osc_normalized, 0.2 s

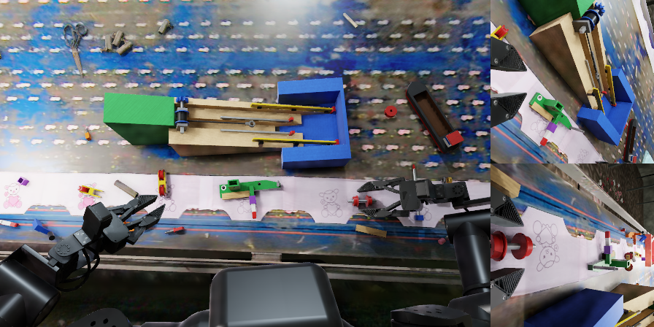R 309 -272 19, -2 87 -49, 100 3 1, 52. L 270 280 202, 54 -54 -64, -71 -70 0, 27. Camera 153 -7 1102, 24 7 -97, 1 -100 -7

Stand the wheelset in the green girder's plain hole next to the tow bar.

[0.001, -0.003, 0.004, 0.009, 0.007, 0.000, 0.59, 0.000, 0.000, 0.000, 0.000, 0.000, 0.000, 0.47]
